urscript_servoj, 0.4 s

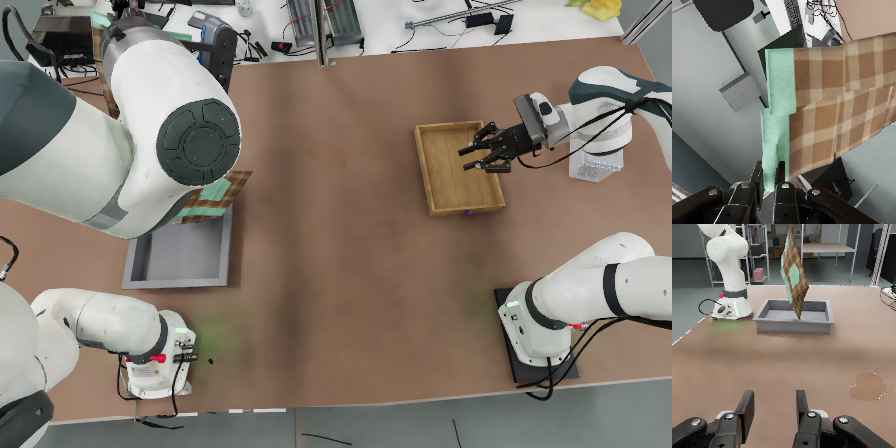R joints 29 -28 -33 -156 56 110 -128, 334 -328 311, -8 91 -41, 100 9 0, 40. L joints -14 -36 -38 -95 46 86 59, 288 287 807, 81 46 -36, -54 35 -77, 12. Camera -183 30 1201, 38 -2 -92, -8 -100 -1
servoj([0.5044, -0.4927, -0.5744, -2.7265, 0.9721, 1.9115, -2.2264]) # right
rq_move(140) # right
servoj([-0.2444, -0.6272, -0.6635, -1.6523, 0.8052, 1.5053, 1.0246]) # left
rq_move(221) # left

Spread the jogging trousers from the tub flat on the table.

servoj([-0.1865, -0.5626, -0.7865, -1.5761, 0.8859, 1.5565, 0.9859]) # left
rq_move(254) # left
